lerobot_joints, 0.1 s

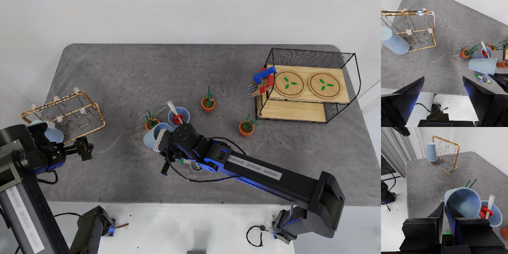R joints 58 94 70 -12 -6 -9, 244 113 181, 31 73 -61, 93 -37 3, 3. L joints 30 57 75 -83 21 13, 201 343 253, 49 -11 -87, 17 -96 21, 90. Camera -7 2 887, 41 1 -91, 1 -100 -1
{"right_j1.pos": 58.3, "right_j2.pos": 94.3, "right_j3.pos": 70.3, "right_j4.pos": -12.2, "right_j5.pos": -5.7, "right_j6.pos": -9.0, "right_grip.pos": 4, "left_j1.pos": 30.5, "left_j2.pos": 57.4, "left_j3.pos": 75.3, "left_j4.pos": -82.7, "left_j5.pos": 21.4, "left_j6.pos": 12.9, "left_grip.pos": 95}

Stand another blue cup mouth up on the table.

{"right_j1.pos": 59.8, "right_j2.pos": 100.1, "right_j3.pos": 80.7, "right_j4.pos": -27.5, "right_j5.pos": -3.1, "right_j6.pos": -12.0, "right_grip.pos": 0, "left_j1.pos": 38.0, "left_j2.pos": 50.9, "left_j3.pos": 70.2, "left_j4.pos": -79.4, "left_j5.pos": 20.6, "left_j6.pos": 25.0, "left_grip.pos": 96}
